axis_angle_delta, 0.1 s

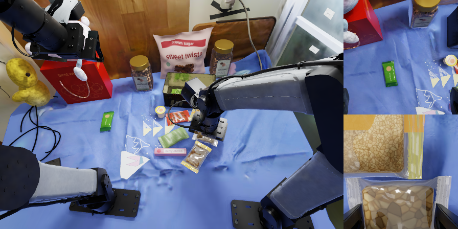R 244 -68 15, 20 -6 -98, -28 -96 0, 68. L 275 278 301, 50 1 -86, 0 -100 -1, 98. Camera -76 -2 542, 60 10 -79, 10 -99 -5

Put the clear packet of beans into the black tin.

right position: 0.5 0.3 1.7; rotation: 0.71 -0.70 -0.01 0.9; gripper: 2.7
left position: 0.0 0.0 0.0
